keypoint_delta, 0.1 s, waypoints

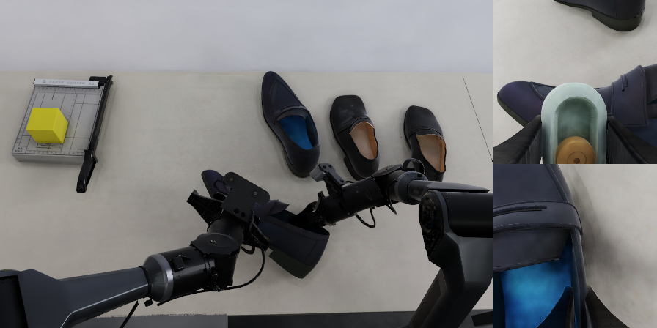R 139 812 289, -79 60 -14, 50 75 43, 6. L 6 708 281, 14 74 66, 85 25 -47, 42. Camera 859, 3 88 47, 100 -4 0

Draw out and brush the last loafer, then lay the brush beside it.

R500499500504506503498496497 L512501485467486523539506484
